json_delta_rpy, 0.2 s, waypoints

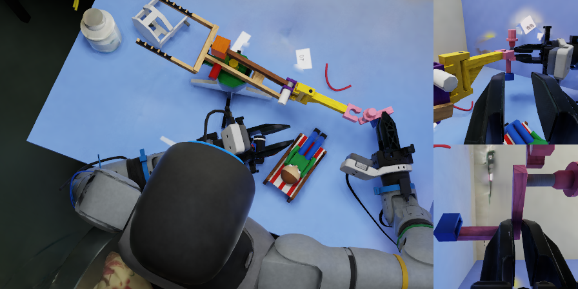R 323 -229 141, 89 46 -1, 1 -1 100, 8. L 222 -71 163, 56 -81 17, -82 -57 0, 22. Camera -14 -32 1008, 20 8 -98, 36 -93 0

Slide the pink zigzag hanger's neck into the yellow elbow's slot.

{"right": {"position": {"x": -0.4, "y": 1.4, "z": -0.6}, "rotation": {"roll": 0.4, "pitch": 0.2, "yaw": 0.2}, "grip": 0.00}, "left": {"rotation": {"roll": -0.1, "pitch": 0.0, "yaw": 0.0}}}
